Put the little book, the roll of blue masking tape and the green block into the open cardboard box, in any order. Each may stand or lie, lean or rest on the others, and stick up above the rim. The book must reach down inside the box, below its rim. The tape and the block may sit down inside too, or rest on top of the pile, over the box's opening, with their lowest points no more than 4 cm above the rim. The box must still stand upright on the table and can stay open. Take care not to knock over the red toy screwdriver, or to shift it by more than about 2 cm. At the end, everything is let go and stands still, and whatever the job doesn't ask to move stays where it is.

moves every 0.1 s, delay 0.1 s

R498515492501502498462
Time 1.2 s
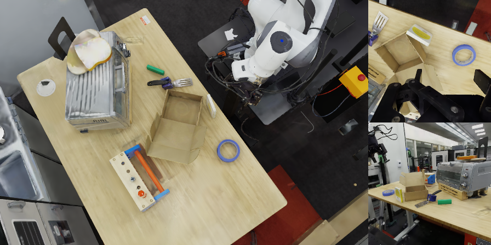C572 R550784365478597490576511436084e623701474

R496530484502504496462
R494549473502508494464
R491563464503510492474
R489571459503512490483
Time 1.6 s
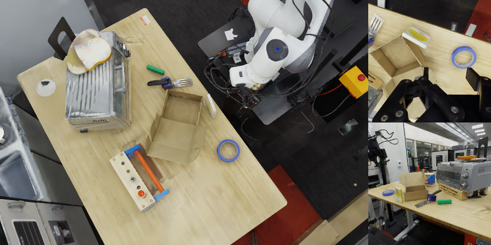C572 R550792362480598492574510434058e619699468

R488573455503512489492
R487571452502512489500
R486570450502512490500
R486564453502511491500
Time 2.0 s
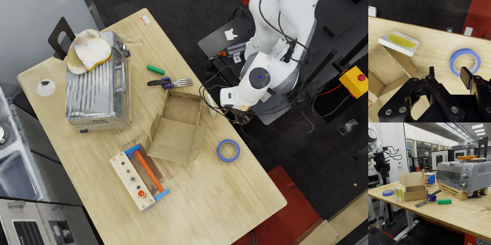C572 R548813353489599497568505426046e604694449

R488559456502510491500
R489549461501509493500
R490540466500508494500
R492524474499506497500
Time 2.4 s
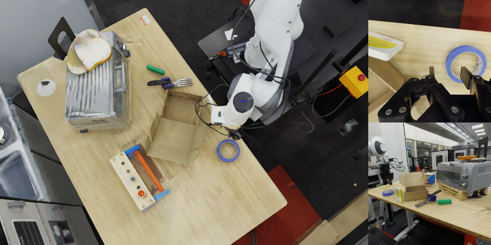C572 R546831343498600500561502421046e585696432

R493511482499504499500
R493502488
R494497492
R494496495
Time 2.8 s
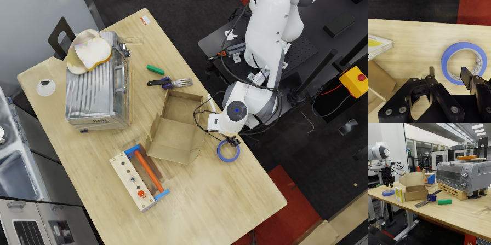C572 R545836339502600500559499419046e578699427

R495497496
R496498497
R497499498
R498500499
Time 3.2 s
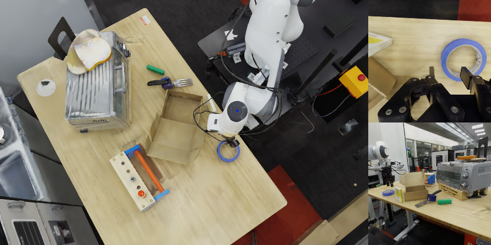C572 R544835338500600500558500418046e578699427

hold
hold
hold
hold
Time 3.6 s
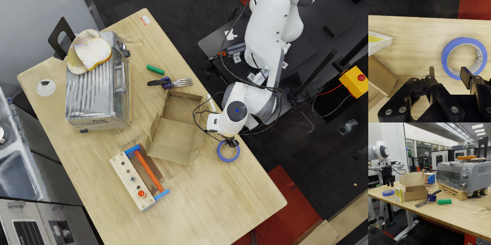C572 R544835338500600500557500418046e577699427

R502517499
R503533498
R503542499
R503546501
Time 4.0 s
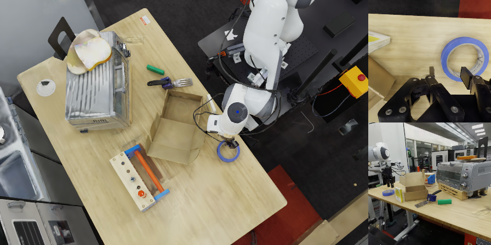C572 R544839337499600500558500418046e575701425

R501538502
R500529502
R499518501
R499511500
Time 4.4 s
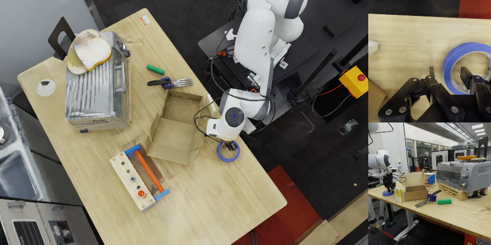C572 R545851338501600500558499418046e568705420

R498505499
R498502500
R498500500501500500460
R498499501501500500460
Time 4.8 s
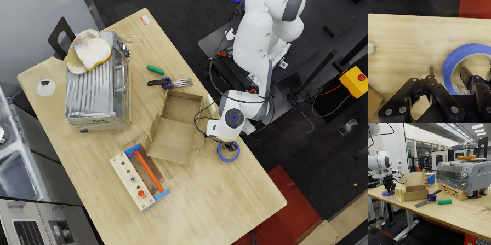C572 R545853337501600499558499418045e567706418

R498499501501500500460
R498498502501500500466
R499498502501499500475
R500498502501499500484
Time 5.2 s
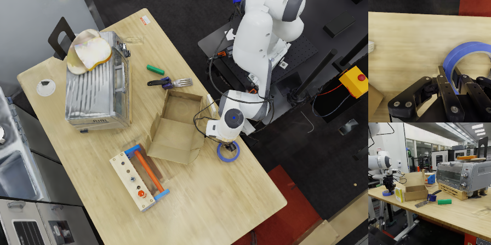C572 R544852337501600499557499418015e567706418

R500498502501499500485
R500498502501499500485
R500498502501499500485
R500498502
R500498502
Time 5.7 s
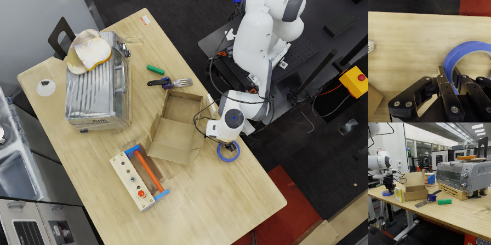C572 R544852337500600500558499418015e568706418

R500498502
R500498503
R501498503
R501498503
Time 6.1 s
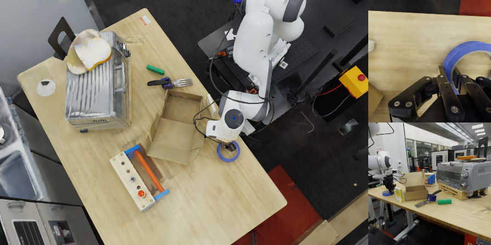C572 R544852337500600500558499419015e568706418

R501498502
R500498502
R500498501
hold
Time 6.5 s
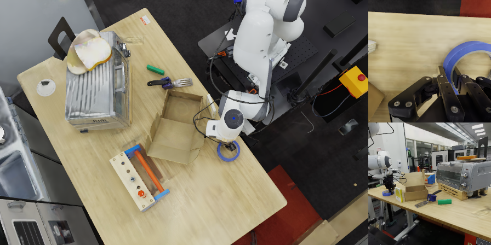C572 R544852337501600500558500419015e568706418

hold
hold
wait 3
R501483502
R501465503
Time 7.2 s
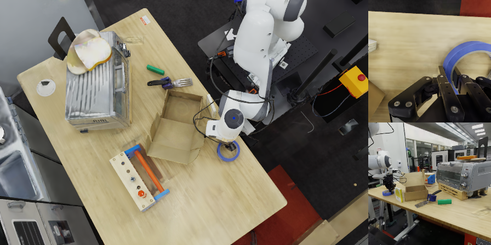C572 R544852337501600500558500419015e569705419

R498447519500498500490
R494436535500496501490
R488434553500495502490
R484437565500495503490
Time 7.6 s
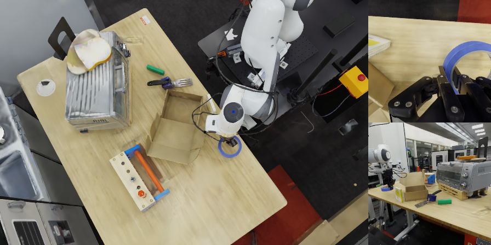C572 R544838341503600500560498420015e577700427

R479444570500494503490
R474449571499494503490
R461459569499495503490
R451467565499495502490
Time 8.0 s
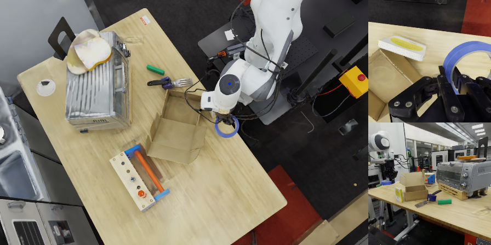C572 R537821360502600500564499423015e594694442

R439484555500495502490
R431499545500495501490
R426516533501494501490
R421528524502494501490
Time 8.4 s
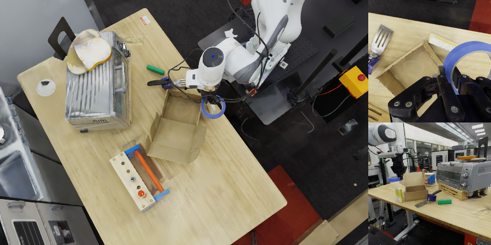C572 R522815377501600498568498426015e599693449

R422536512501494501490
R425541505501494501490
R434540500501495501490
R442536499501496501490
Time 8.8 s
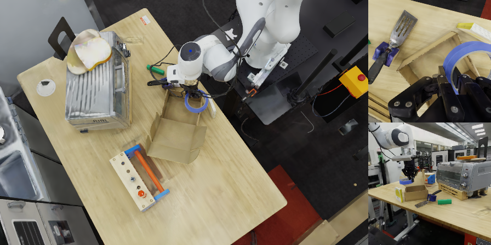C572 R504822384501600498571498430015e587694444

R457526496501497501490
R469517496501498502490
R478510496501498502490
R482506497501498503490
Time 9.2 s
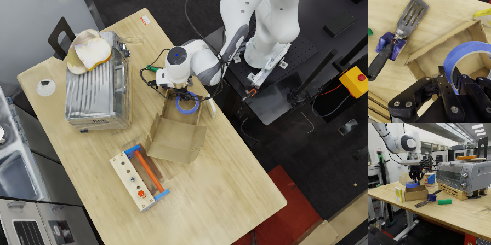C572 R496828384503600498572497431015e576696440

R484505498501499503490
R485505498502499503490
R487506499
R490506499
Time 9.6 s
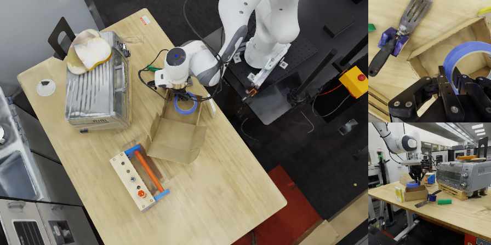C572 R493828384501600499574499433015e575697440

R494504499
R498502498
hold
R502498499
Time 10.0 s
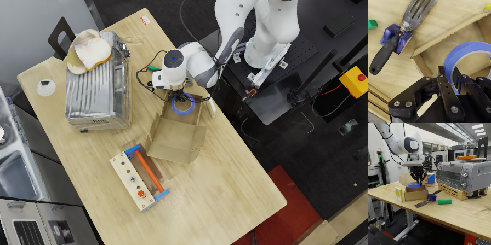C572 R491830384500600500574500432015e572698439

R503498499
R503498500
R502498501
R502498502
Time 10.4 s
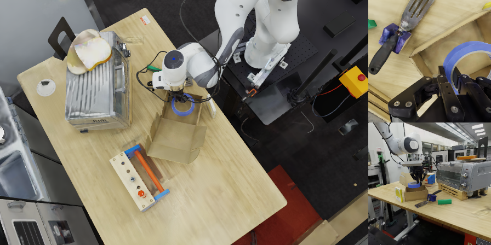C572 R491830383500600500573500432015e572698438

R502498502
R501498502
R502498502
R505513501500499500490
R508528500500498500490
R509543500
R509554498
R507552497
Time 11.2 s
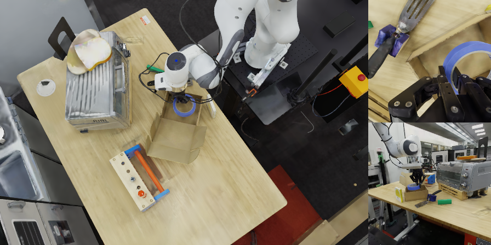C572 R493835383499600500574501433015e570698437

R505546496
R503535495
R502526495
R501519496
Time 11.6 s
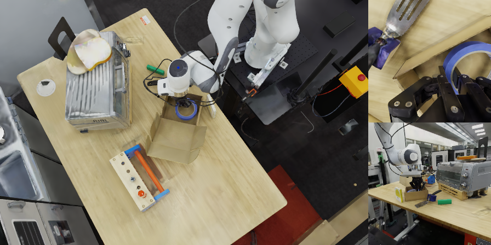C572 R494847383500600500574500433015e563702434

R500514497
R499511498
R499509498
R499508498500500500517
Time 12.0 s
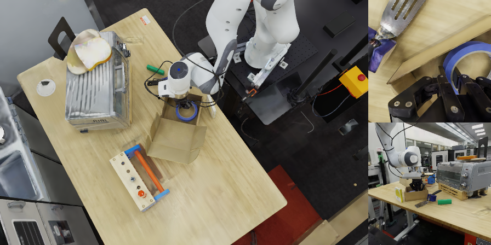C572 R495850383500600500574500433015e562703433

R499507498500500500517
R499507498500500500517
R499507499500500500510
R499507499
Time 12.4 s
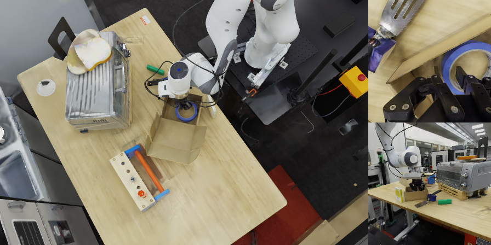C572 R495850382500600499575500433031e561703433

R499506500
R499503500
hold
R498499499
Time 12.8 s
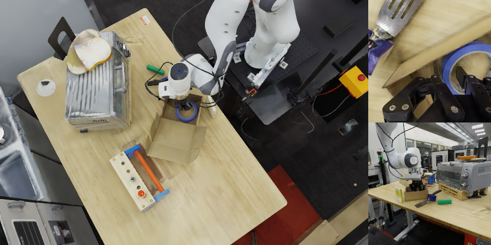C572 R495852382500600500575500433032e560704432

R498499499
hold
hold
hold
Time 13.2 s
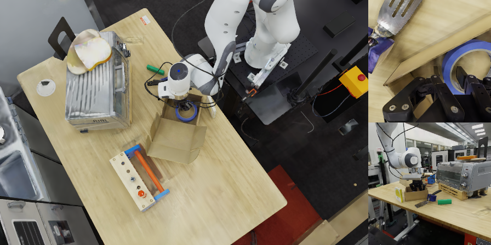C572 R494852382500600499574500433032e560704432

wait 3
R501483501
R501466501
R500452503500505499500
R500441506500510499500
R495438516500519499514
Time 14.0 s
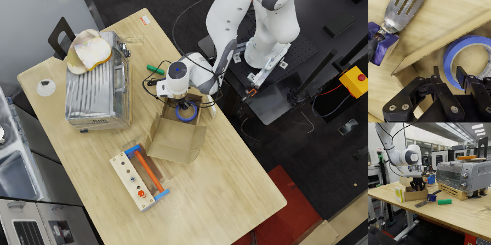C572 R493846382499600500573501432032e563702434

R489439527500527498514
R483450541499532498512
R478459549499534498500
R477473554499535498500
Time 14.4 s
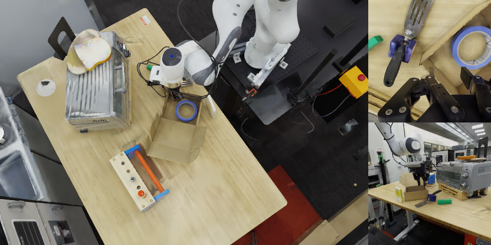C572 R486830389498600501553502415046e571698439

R478482555498535497500
R479492554498535497500
R478497554498535497500
R478505552498536497500
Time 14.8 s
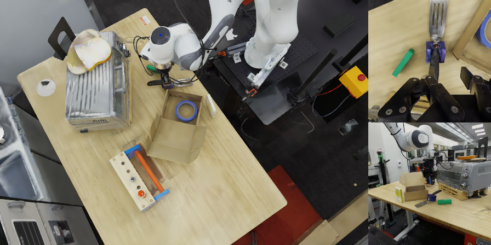C572 R477825407498600502520502402046e572697443

R476512549498536497500
R476520543497534497500
R475526537497532498500
R477527527497527499500
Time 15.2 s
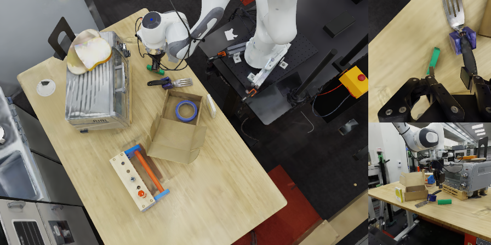C572 R469828425499600502484502401046e568698445

R480527520497523499500
R487519509497515499500
R492511501497508500500
R495504496497504500500
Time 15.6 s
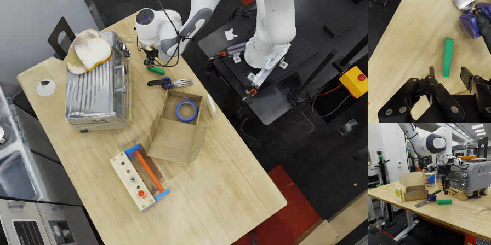C572 R464835432501600502464502407046e560701445

R498500495497502500500
R499498495497502500500
R500499495497502500500
R500499496
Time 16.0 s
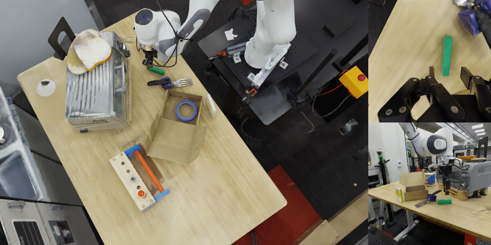C572 R463835432501600501461501408046e559702445

R501500497
R501500498
hold
hold
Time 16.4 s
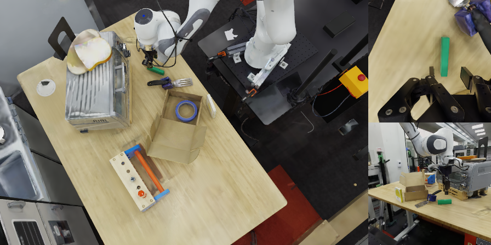C572 R463835431501600500460500408046e559702445

hold
hold
R504515498
R507530496500498501500
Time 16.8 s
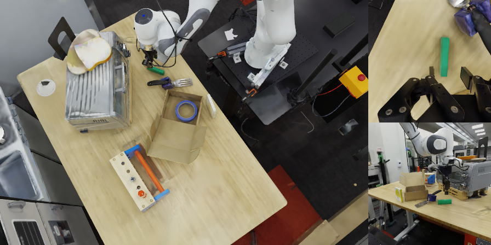C572 R463835431501600500460500408046e559702445

R508541496
R507546498
R504538500
R502529500
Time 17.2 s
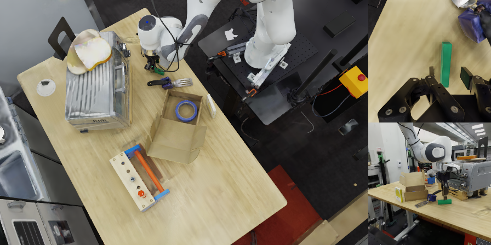C572 R465845430500600499461499408046e555704444

R501519500
R500512500
R500506500
R500503500
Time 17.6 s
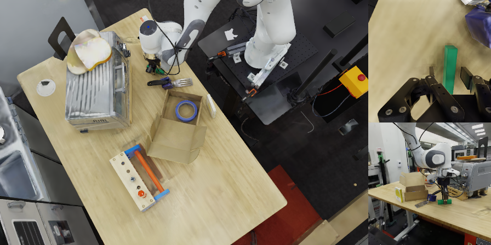C572 R465852430500600500461500408046e551707443

R500502500500499500460
R500501500500499500460
R500500500500499500460
R500499500500500500466
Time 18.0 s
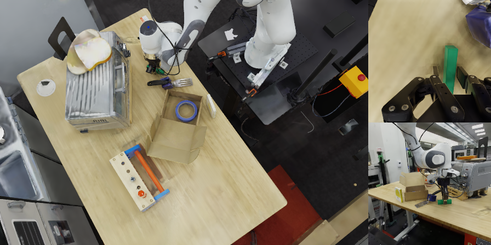C572 R465852430500600500462500408029e550707443

R500499500500500500475
R500499500500500500484
R500499500500500500485
R500499500500500500485
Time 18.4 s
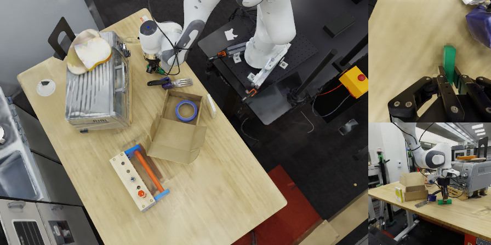C572 R465852430500600499462499408015e551707443

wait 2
R500485500500498500490
R500470500
R504457497500489500490
R510447495501480499490
R519444489501473499490
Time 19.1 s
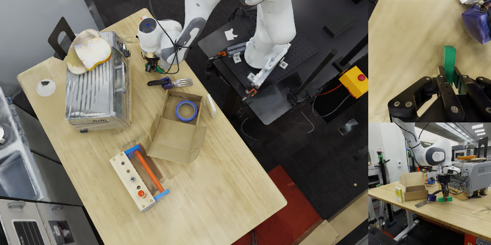C572 R464846429499600499467498406015e554705443

R527444484502468499490
R535450478503466499490
R540456474503464499490
R543466468503464499490
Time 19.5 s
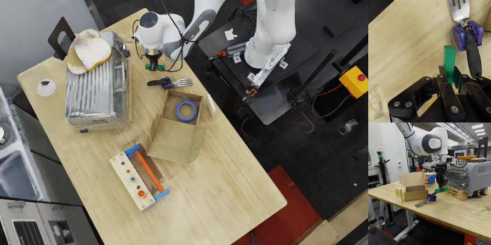C572 R467831422499600497498497400015e564700445

R543474465503464499490
R543484463504464499490
R541490462504464500490
R539497461504464500490
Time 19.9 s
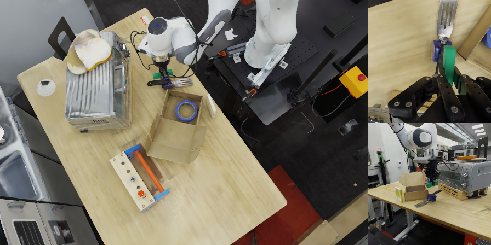C572 R477824408500600497534497406015e573696444

R538501461503464500490
R535504462503464500490
R533506462503464501490
R531508462502465502490
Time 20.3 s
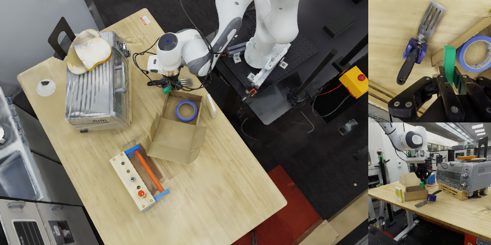C572 R488825393501600498566498425015e576696442

R528509461502465502490
R523510466502469502490
R518511471502473502490
R509509484502483502490
